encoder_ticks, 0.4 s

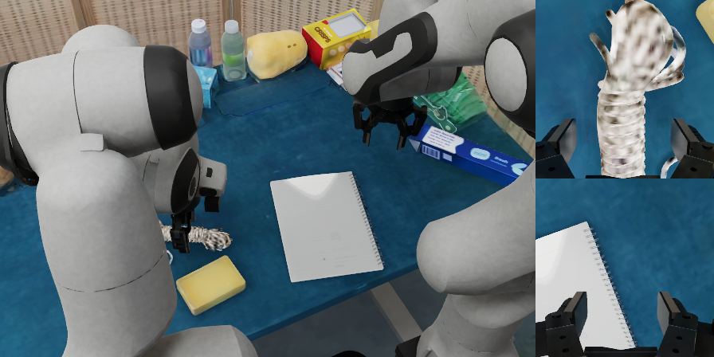R joints -16 -15 9 -156 4 141 -22, 388 -302 173, -1 0 -100, -55 -84 1, 52. L joints -5 20 -12 -144 14 163 42, 433 99 23, 0 0 -100, -89 45 0, 68. Camera -308 234 1042, 60 -25 -76, -39 -92 0
1865,1881,2152,274,2089,3653,1796,52,1992,2273,1914,412,2210,3901,2524,68

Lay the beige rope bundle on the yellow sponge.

1865,1881,2152,274,2090,3654,1795,52,1992,2273,1914,413,2210,3899,2524,15
